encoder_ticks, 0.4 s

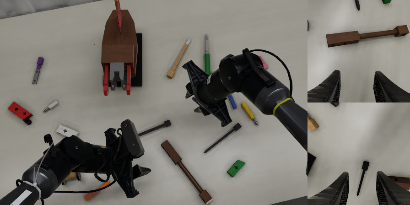R joints 22 103 -73 15 55 77, 337 -119 127, 10 26 -96, -88 -42 -21, 32. L joints -32 95 -44 -59 39 87, 211 29 98, -1 -61 -79, -95 -23 19, 39. Camera 76 18 904, 33 -4 -94, -13 -99 0
2297,3223,1221,2215,2670,2925,32,1688,3128,1551,1372,2488,3041,39

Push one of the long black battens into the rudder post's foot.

2361,3388,1148,2244,2673,3093,30,1719,3124,1637,1219,2404,3089,40
